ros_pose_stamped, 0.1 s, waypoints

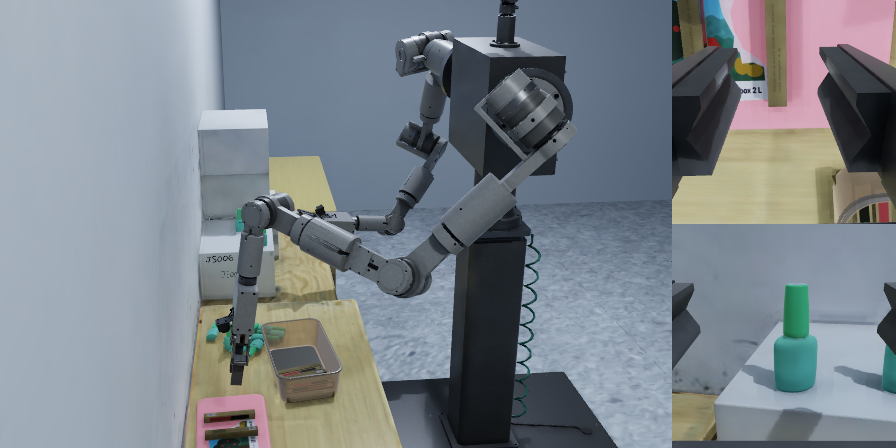R 438 -383 192, 98 17 12, 17 -98 0, 74. L 568 322 120, 15 1 -99, 6 -100 0, 34. Camera 512 1774 972, -10 -93 -34, -99 10 0
right_pose: {position: {x: 0.4385, y: -0.3833, z: 0.1922}, orientation: {x: -0.661, y: -0.056, z: -0.745, w: 0.067}}
right_gripper: {position: 0.0739}
left_pose: {position: {x: 0.5676, y: 0.3216, z: 0.1203}, orientation: {x: -0.997, y: -0.028, z: -0.075, w: 0.002}}
left_gripper: {position: 0.0338}

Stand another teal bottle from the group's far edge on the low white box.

right_pose: {position: {x: 0.4234, y: -0.3869, z: 0.2101}, orientation: {x: -0.663, y: -0.060, z: -0.743, w: 0.067}}
right_gripper: {position: 0.0742}
left_pose: {position: {x: 0.5671, y: 0.3215, z: 0.1195}, orientation: {x: -0.996, y: -0.029, z: -0.078, w: -0.003}}
left_gripper: {position: 0.0346}
